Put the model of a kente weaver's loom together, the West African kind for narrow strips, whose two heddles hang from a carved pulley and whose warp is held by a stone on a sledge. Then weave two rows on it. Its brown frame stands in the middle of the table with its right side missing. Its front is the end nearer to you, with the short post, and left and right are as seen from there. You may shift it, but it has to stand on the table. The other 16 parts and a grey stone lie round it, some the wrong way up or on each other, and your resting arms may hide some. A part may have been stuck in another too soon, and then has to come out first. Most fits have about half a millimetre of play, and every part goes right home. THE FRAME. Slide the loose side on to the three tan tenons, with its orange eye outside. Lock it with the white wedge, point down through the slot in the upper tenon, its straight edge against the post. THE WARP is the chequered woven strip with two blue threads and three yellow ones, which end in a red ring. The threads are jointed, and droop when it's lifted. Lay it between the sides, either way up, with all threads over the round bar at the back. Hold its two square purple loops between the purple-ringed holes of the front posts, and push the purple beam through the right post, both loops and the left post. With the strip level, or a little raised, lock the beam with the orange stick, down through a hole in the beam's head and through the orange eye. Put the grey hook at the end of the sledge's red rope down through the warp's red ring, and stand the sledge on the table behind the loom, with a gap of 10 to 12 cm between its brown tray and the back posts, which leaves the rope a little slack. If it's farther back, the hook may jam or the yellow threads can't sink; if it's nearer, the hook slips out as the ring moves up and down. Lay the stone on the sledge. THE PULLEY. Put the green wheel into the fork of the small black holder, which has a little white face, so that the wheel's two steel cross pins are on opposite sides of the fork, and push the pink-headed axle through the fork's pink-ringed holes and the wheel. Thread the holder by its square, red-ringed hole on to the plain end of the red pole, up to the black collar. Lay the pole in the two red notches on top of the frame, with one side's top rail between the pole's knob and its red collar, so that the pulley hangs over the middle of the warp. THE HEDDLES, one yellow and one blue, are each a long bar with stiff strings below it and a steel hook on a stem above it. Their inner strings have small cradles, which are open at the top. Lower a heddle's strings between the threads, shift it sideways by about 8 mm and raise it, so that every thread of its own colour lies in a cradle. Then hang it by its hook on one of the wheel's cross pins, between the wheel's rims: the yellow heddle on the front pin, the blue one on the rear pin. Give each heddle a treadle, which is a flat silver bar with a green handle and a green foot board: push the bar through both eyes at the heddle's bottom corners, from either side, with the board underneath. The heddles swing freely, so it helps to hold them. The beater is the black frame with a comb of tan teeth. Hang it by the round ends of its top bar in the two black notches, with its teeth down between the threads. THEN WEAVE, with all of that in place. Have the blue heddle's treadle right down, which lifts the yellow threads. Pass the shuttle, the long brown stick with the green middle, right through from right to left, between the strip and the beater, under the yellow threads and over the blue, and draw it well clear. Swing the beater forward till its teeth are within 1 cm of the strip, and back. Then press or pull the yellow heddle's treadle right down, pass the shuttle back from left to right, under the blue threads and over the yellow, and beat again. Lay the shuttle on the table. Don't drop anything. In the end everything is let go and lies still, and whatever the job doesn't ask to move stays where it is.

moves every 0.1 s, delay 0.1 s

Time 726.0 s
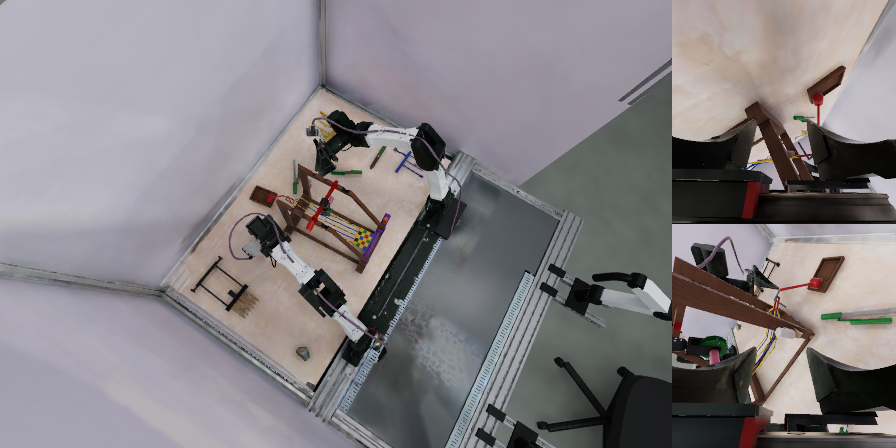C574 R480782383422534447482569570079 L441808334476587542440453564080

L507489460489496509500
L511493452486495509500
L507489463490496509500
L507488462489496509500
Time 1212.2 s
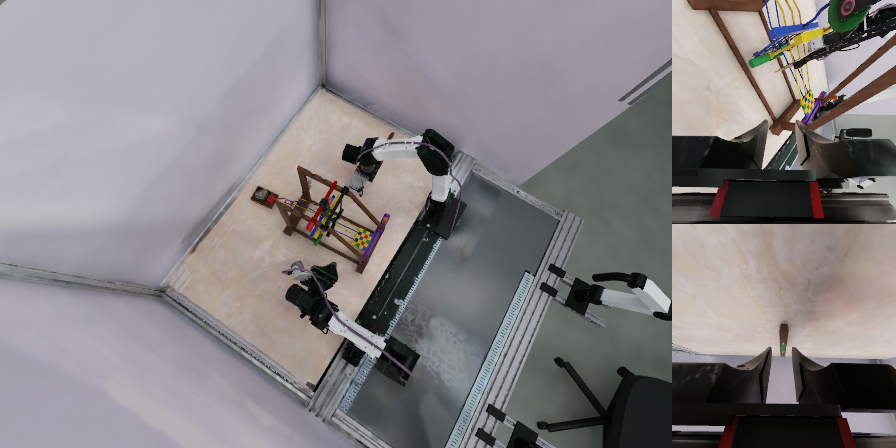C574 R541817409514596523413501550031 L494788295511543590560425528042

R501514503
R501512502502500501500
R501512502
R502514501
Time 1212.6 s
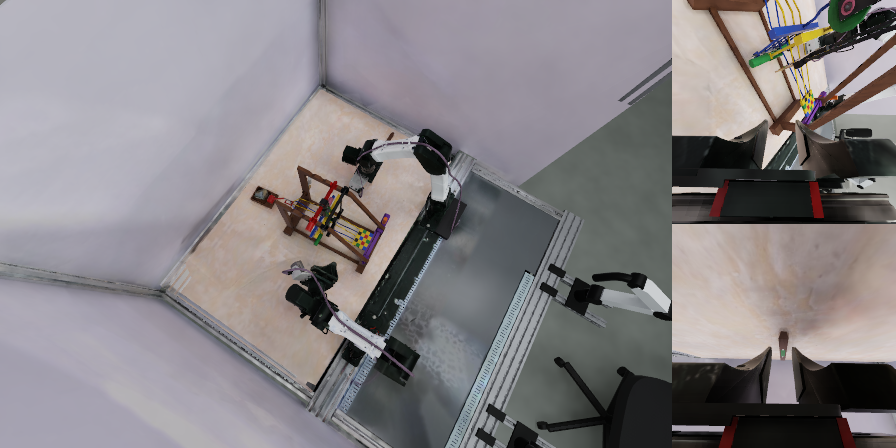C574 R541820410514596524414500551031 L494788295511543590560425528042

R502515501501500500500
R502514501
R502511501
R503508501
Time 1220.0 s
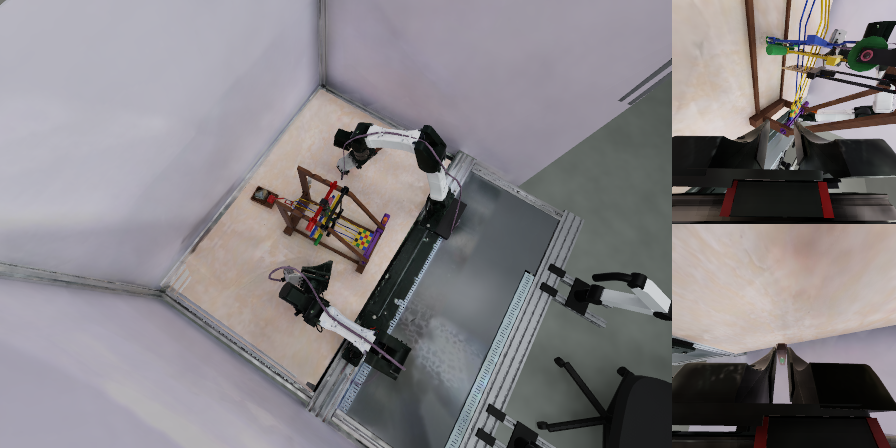C574 R536804414517596521442492581015 L493790295514551585513414550036

R510482488490528505490 L500506500488487472500
R509486488490527507490 L499505501488487473500
R507490488490527508490 L499505501488486473500
R505492489491527509490 L499506501488486473500
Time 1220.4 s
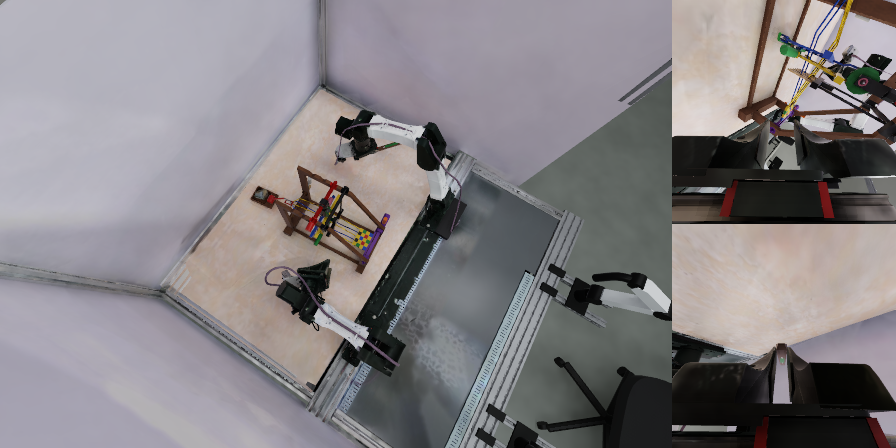C574 R537798414514598512466493594015 L492790295517556581487419558036

R502491490493527510490 L500506502487486473500
R500491491494527511490 L499507502487486473500
R498490491496527512490 L499506502487486473500
R497488493497528513490 L500507503486485474500
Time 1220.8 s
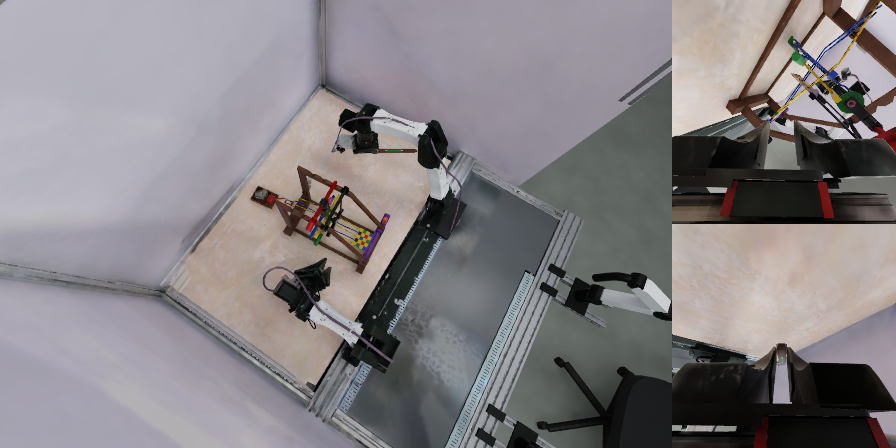C574 R539798414509599504492496600015 L491791296519560578462431562036

R495486494499528514490 L500507503486485473500
R495484495501529515490 L500507503486485474500
R495485495502529514490 L500508503486485473500
R496487494501529513490 L501509503485486474500
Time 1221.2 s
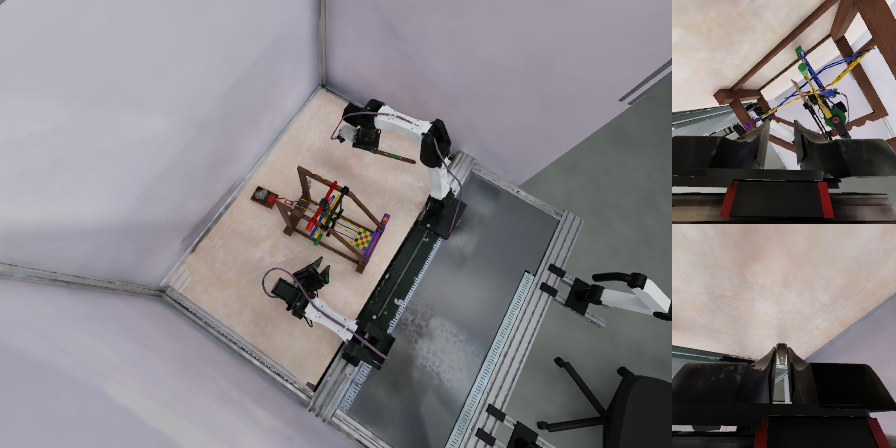C574 R538796414501600503519496598015 L489792297521563574439449561036

R496489495501529511490 L501509503485486474500
R496491495501529510490 L502509504484486474500
R496492496501530509490 L503509503484485474500
R497492496501530507490 L503510503484485474500
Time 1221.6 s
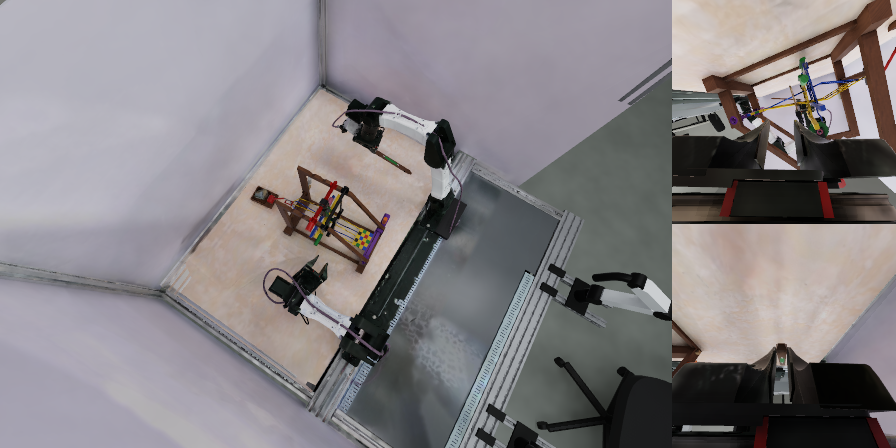C574 R537795414496600506545496589015 L487793299525567570423470556036

R498491497502531506490 L503511502483485474500
R499492497501531505490 L504510501487489479500
R500492497501531504490 L506508500490493485500
R502493498500531502490 L508506499494497490500
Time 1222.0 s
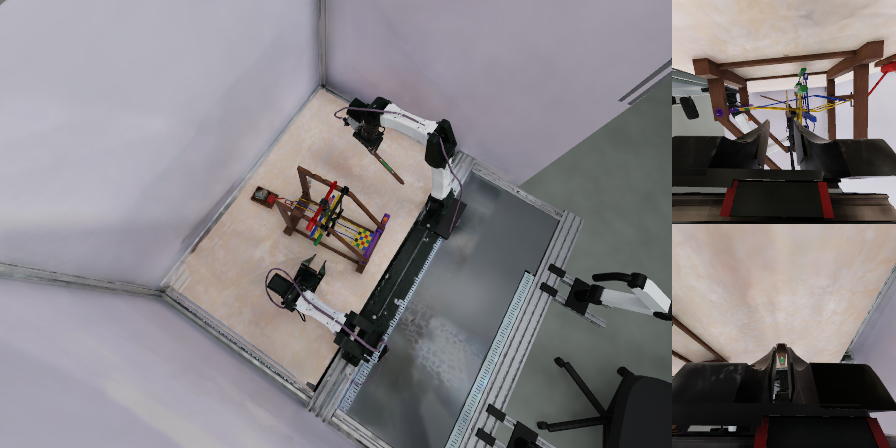C574 R536795414495600508568497574015 L485794300529569566412491547036

R503493498500531501490 L508505499495499493500
R504494498498531500490 L508505499496500495500
R505495497496530499490 L508505499496500495500
R505497496494530498490 L508505499497501495500
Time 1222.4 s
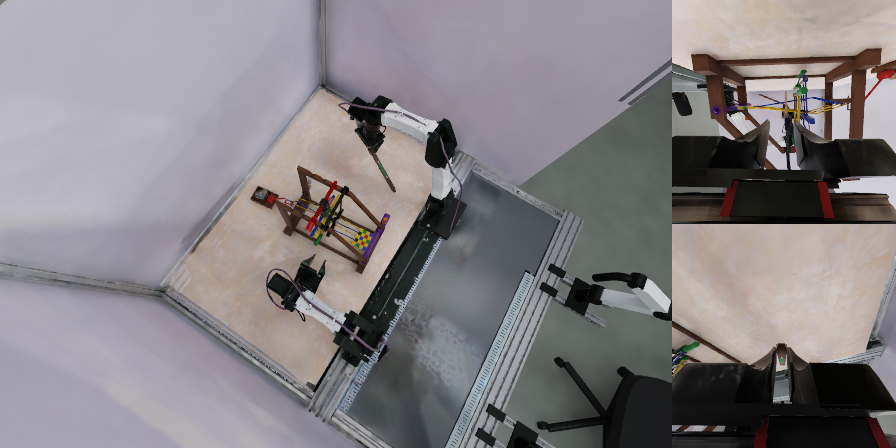C574 R536794414498600508586498552015 L485794300529570565411495545036

R505500494493530497490 L508505499497501495500
R504503488490529497490 L508505499497501496500
R503504484489529498490 L507505499497501496500
R501502480488529499490 L507505499497501496500
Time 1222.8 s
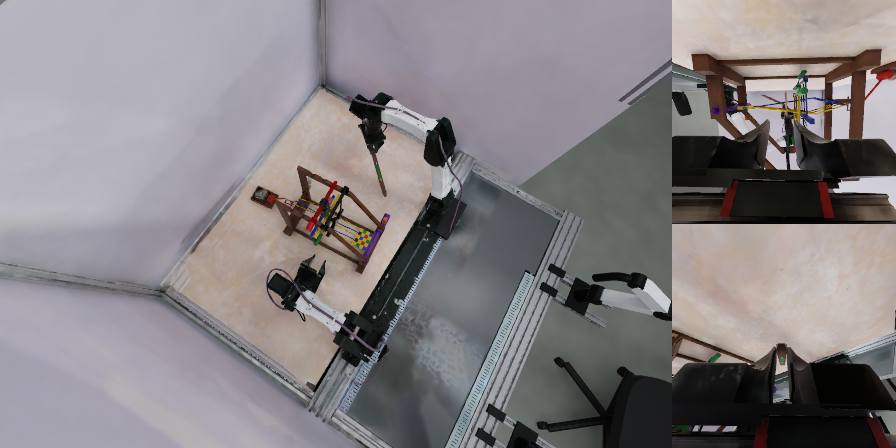C574 R537795414502600505596497526015 L485794300529570565411495545036

R501503476487529500490 L507505499497501496500
R501505472485528500490 L508505499497501496500
R503506469484528500490 L508505499497501496500
R503504467484528501490 L507505499497501496500
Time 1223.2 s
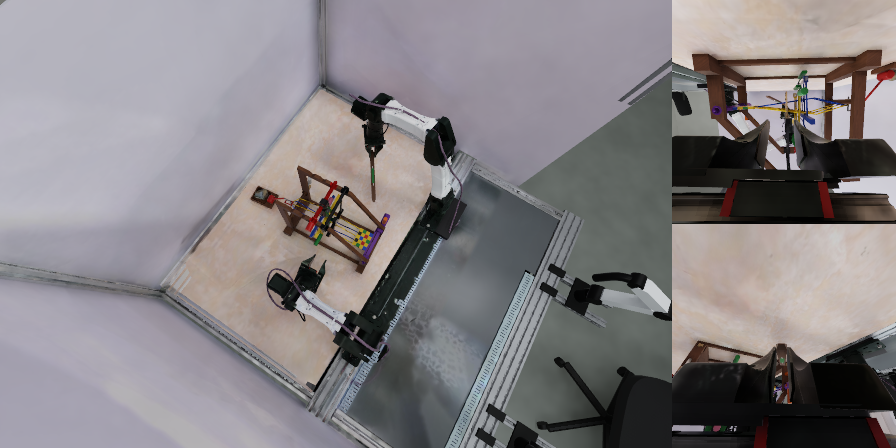C574 R537797410502600495600498500015 L486794300530570565411495545036

R502501467485529503490 L506505499498500496500
R501496468487528505490 L505504499498500496500
R498492472490526507490 L505504499498500497500
R496490476492522507490 L505504499498501497500
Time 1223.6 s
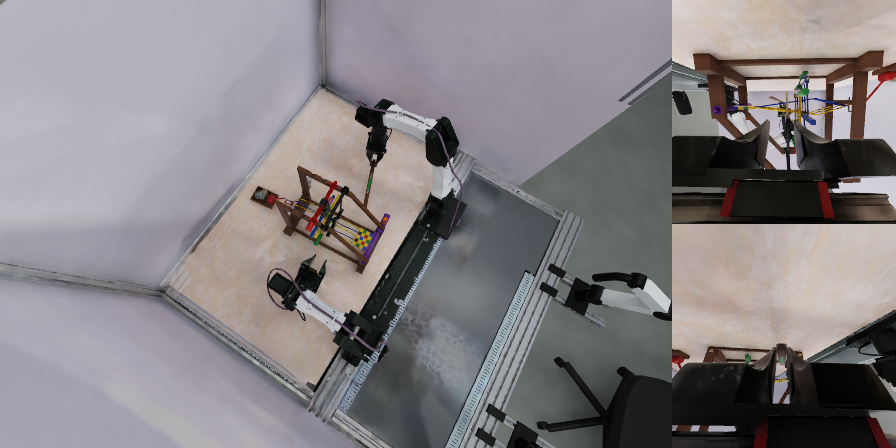C574 R539801401502598482597494476015 L486794300530570565411496545036

R496492480493518507490 L505504499498501497500
R496493482494515506490 L505504499498501497500
R497494483494513506490 L505504499498501497500
R498493484495512506490 L505504499498501497500
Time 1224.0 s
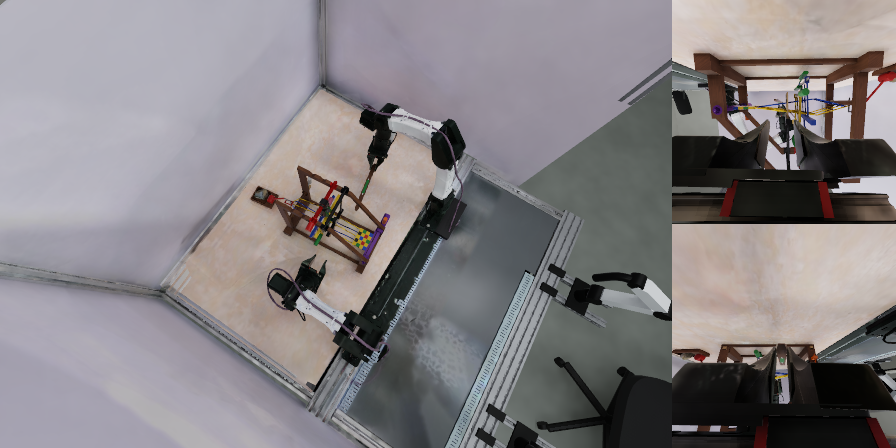C574 R539801397496597477591495460015 L486795300530570565411497545036

R498493484495511506490 L505503499498501497500
R499492484495510506490 L504502500
R498492487496508505490
R498492490497505504490
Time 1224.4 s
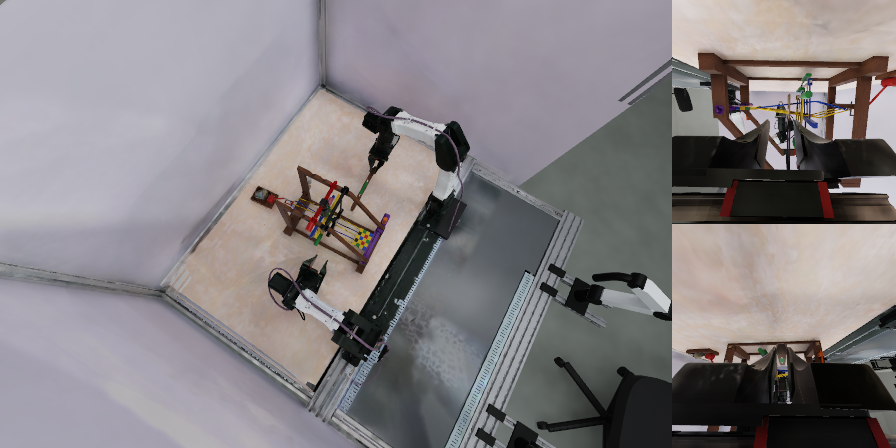C574 R539801394491597476587495451015 L487795299533570563411500546036

R498493492497503504490
R500493491497501504490
R500493491497501504490
R501493491497501503490
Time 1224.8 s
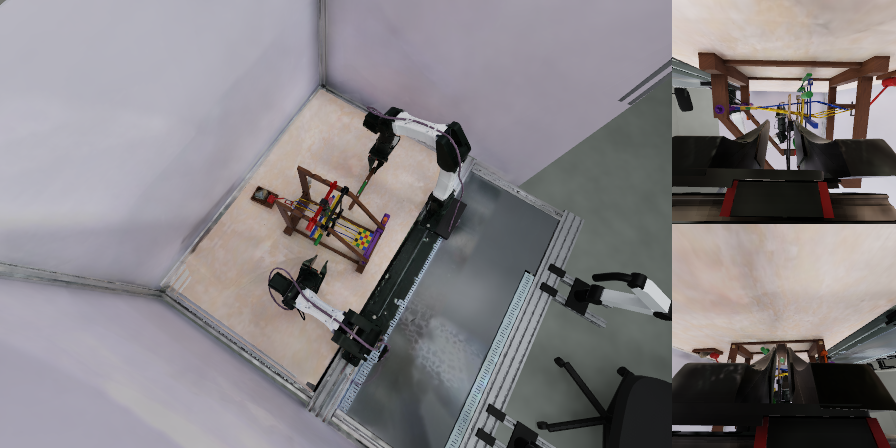C574 R538801394490596476586496449015 L487795299533570563411500546036

R501493491498501503490
R501493491498500503490
R501493491498500503490
R501493491498500503490
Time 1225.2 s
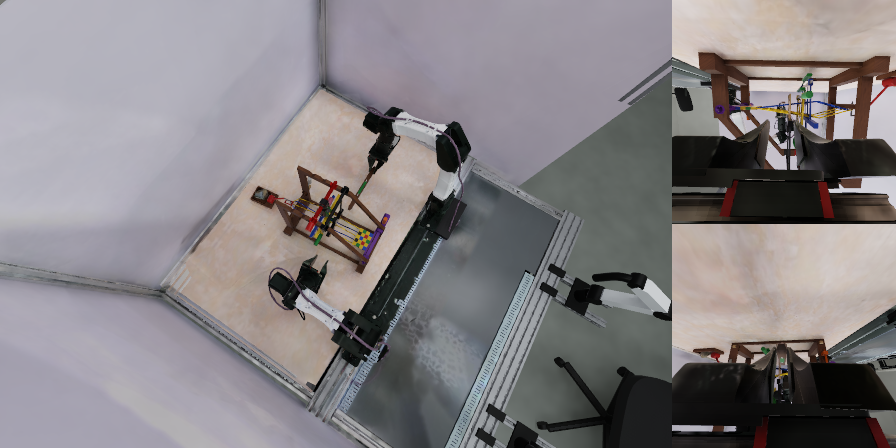C574 R538801394490596476586496448016 L487796299533570563411500546036

R502493491498500503490
R502493491498500503490
R502493492497500503490
R502493492498500503490
R502493491498500503490
R501493491498500503490
R501493491498500503490
R502493491498500503490
R502493491498500503490
R502493492497500503490
R502493491497500503490
R502493491498500503490
R501493491498500503490
R501493491498500503490
R502493491497500503490
R502493491497500503490
R502493491498500503490
R501493491498500503490
R501493491498500503490
R502493491498500503490
R502493491498500503490
R502493491498500503490
R502493491497500503490
R502493491497500503490
R501494492498500503490
R501495493498500502490
R501496493
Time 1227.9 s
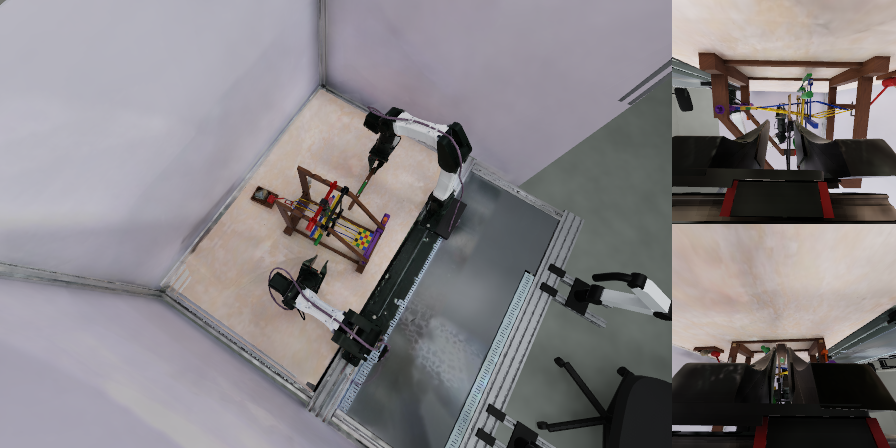C574 R538800393489596475586497448016 L487796299533570563411500546036

R501495494
R501495494498500502490
R501495494498500502490
R501495494
R501495493
R501496493
R501496494
R501497495
R500498496
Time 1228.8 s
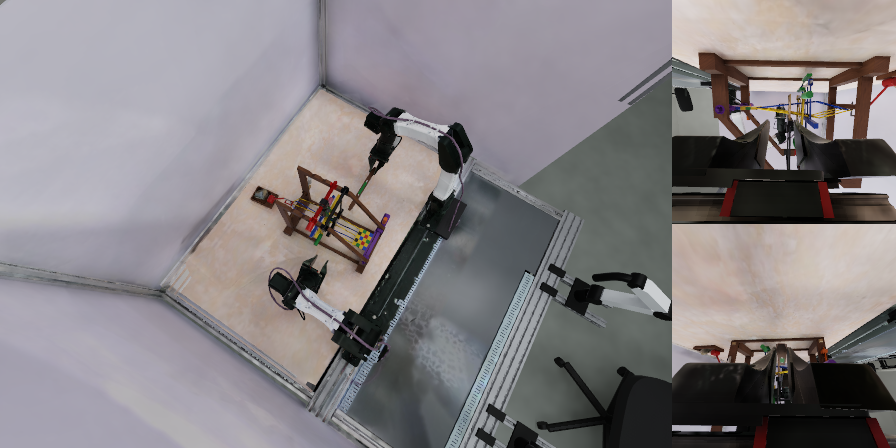C574 R539800393488596475585497448016 L487796299533570563411500546036

R500498495
R500498496
R501498496
R501498496
R501498496
R500498495
R498497492
R496497488
R495496486497499502490
R493496483497499502490
R492495482497498502490
R492496483498499502490
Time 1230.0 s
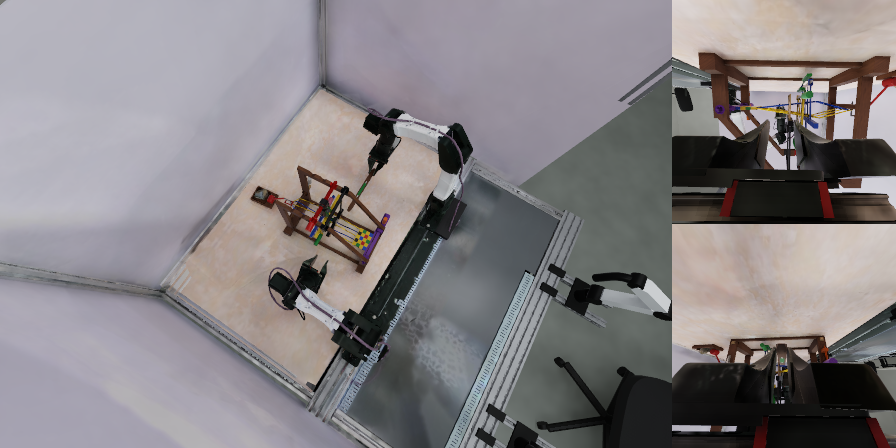C574 R538799391488596474585497448016 L487796299533570563411500546036

R493496485
R494496486
R494496486498499502490
R494496486498499502490
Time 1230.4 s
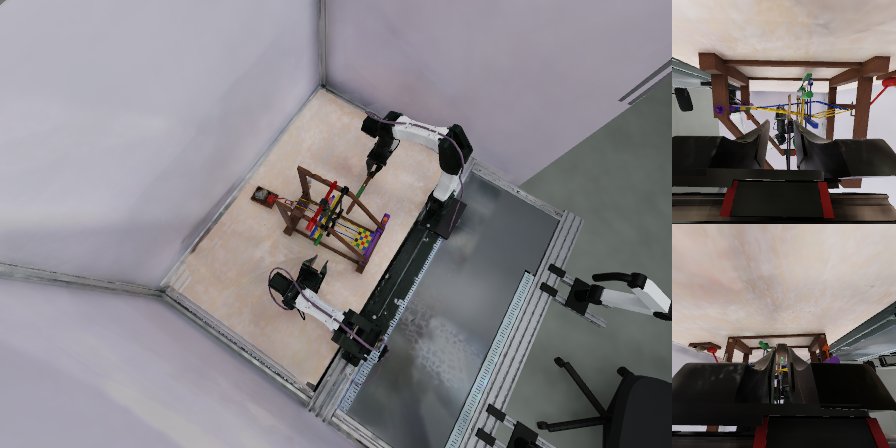C574 R536799388488596474586497449016 L487796299533570563411500546036

R495497488498499502490
R497497491
R498497493
R498497493
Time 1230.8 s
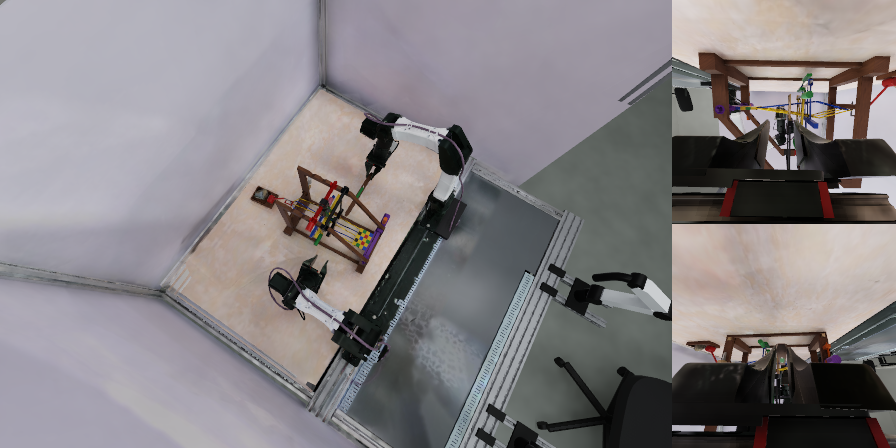C574 R535799387487595473586497449016 L487796299533570563411500546036

R498497493
R498497493
R499497493
R499497493
R499497494
R499498496
R499499496
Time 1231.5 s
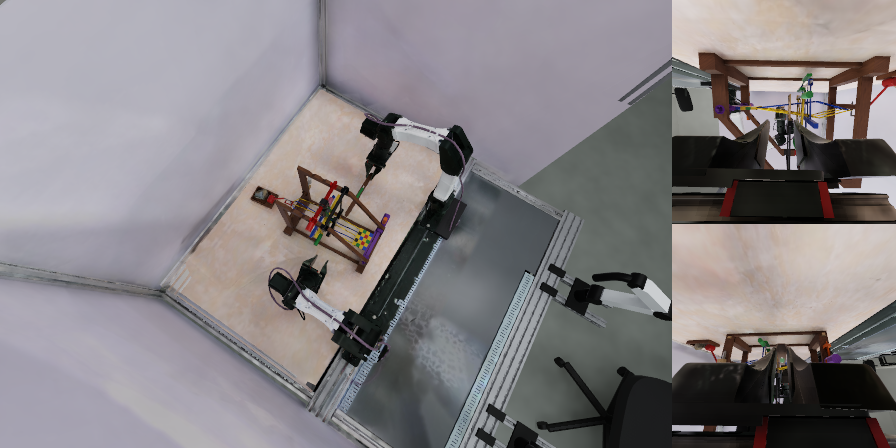C574 R535798386487595473586497449016 L487796299533570563411500546036

R499499496
R499499496
R499499496
R499499496
R499499496
R499499497
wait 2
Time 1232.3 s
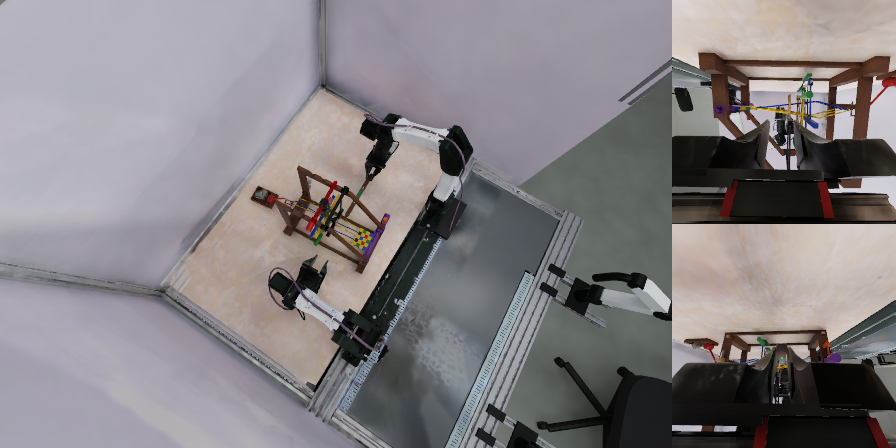C574 R534798385486595472586497449016 L487796299533570563411500546036

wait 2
R497500497500499500490
R494500494501498499490
R491500491
R489500491501498499490
R488500493502499499490
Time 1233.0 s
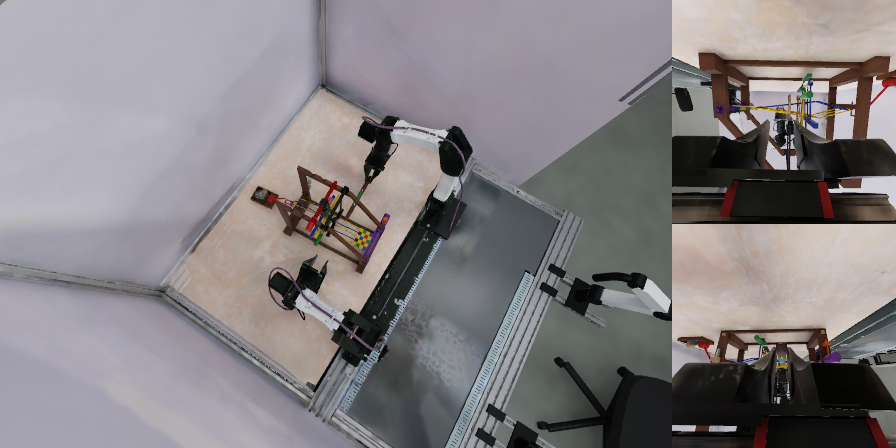C574 R533798382487595471587497452016 L487796299533570563411500546036

R487500494
R487500493501499499490
R487500493
R487499494
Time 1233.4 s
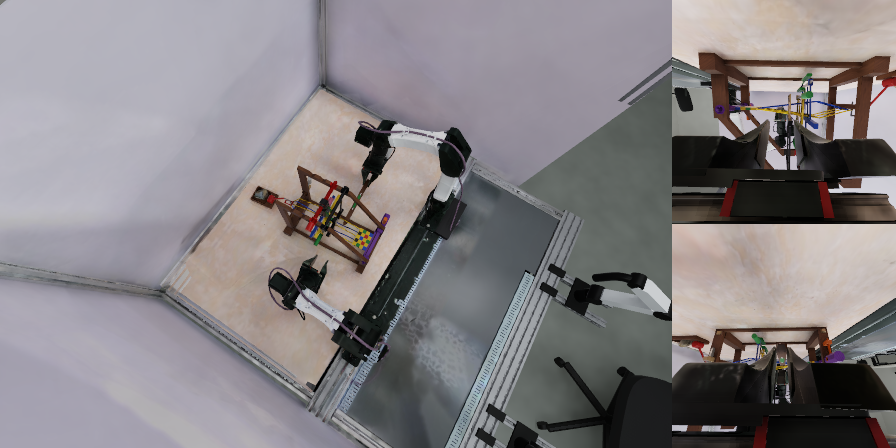C574 R531798378489595472588497453016 L487796299533570563411500546036

R488500494
R488500495
R489501496
R489500496
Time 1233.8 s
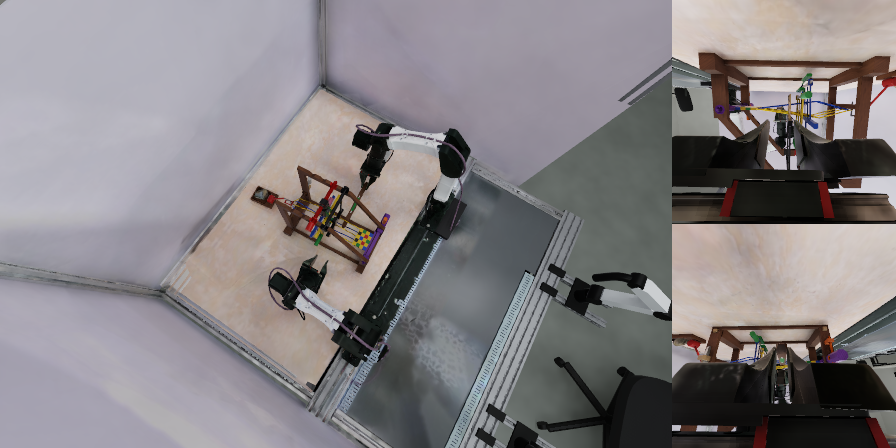C574 R530798375489596472588497453016 L487796299533570563411500546036

R488501496
R490501497
R491501500
R492501502
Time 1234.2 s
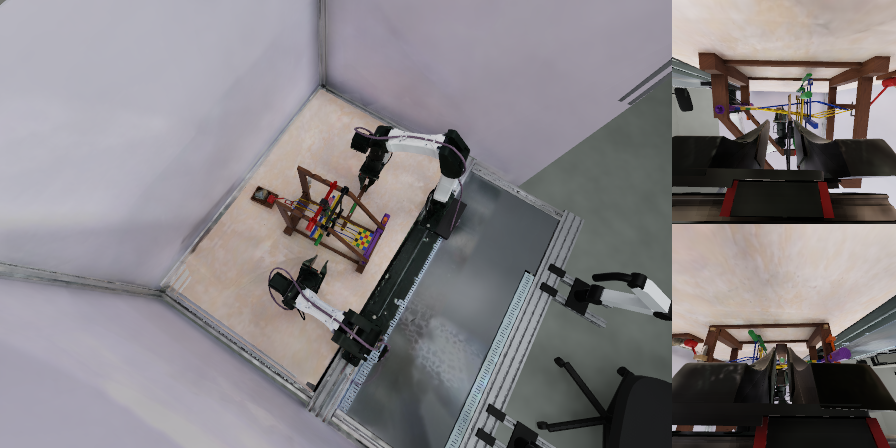C574 R528798373490596472588496453016 L487796299533570563411500546036

R493501503
R493501503
R493501503
R493501503
R494501503
R496501502
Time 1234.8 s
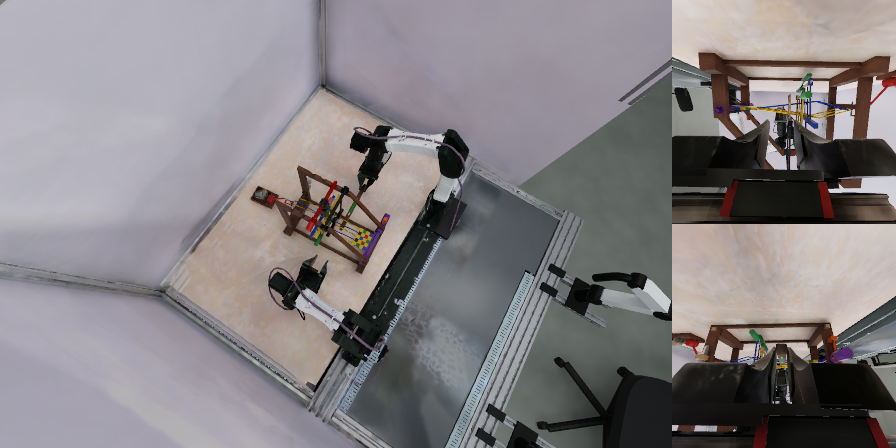C574 R527798373489596472588496453016 L487796299533570563411500546036

hold
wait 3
R497501494501500501490
R493501488
R490501482
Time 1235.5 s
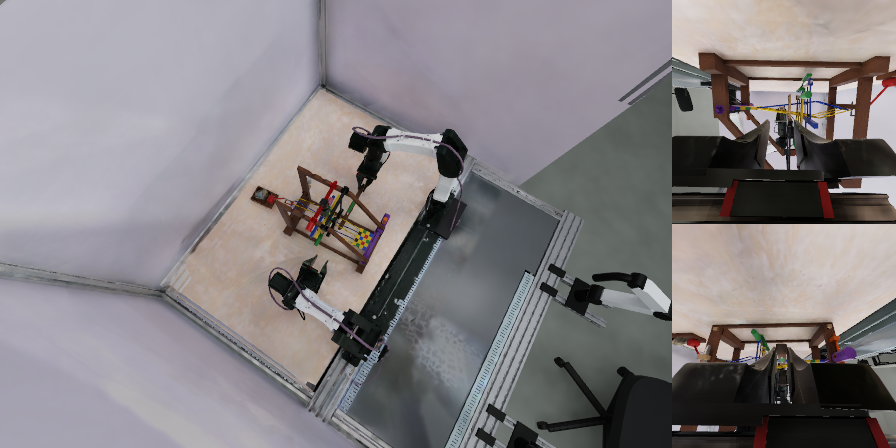C574 R526798373489595472588497453016 L487796299533570563411500546036

R490502480
R490502481
R490502482
R490502482
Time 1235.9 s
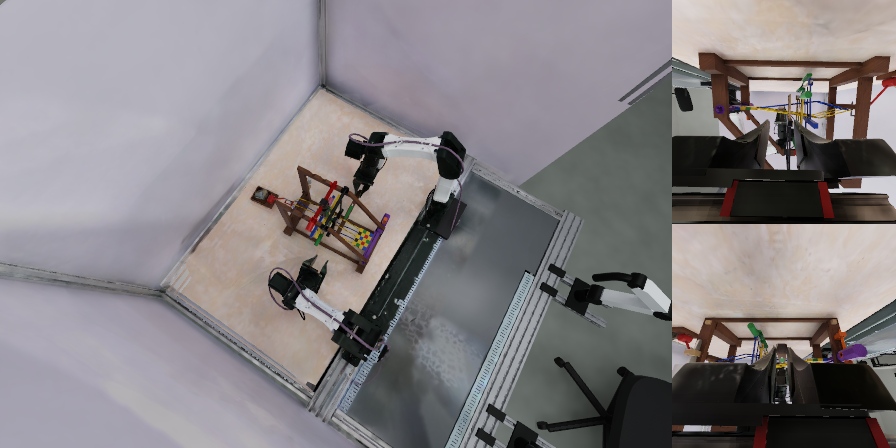C574 R523798367488595473589498454016 L487796299533570563411500546036

R489502482
R488502482
R487501483
R488500484
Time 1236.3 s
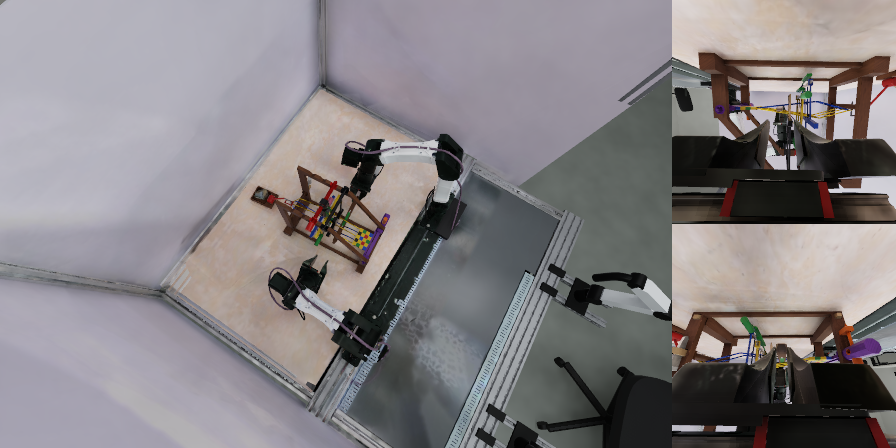C574 R520799360489595472589497454016 L487796299533570563411500546036

R489500487
R491500490
R493501495
R494501497
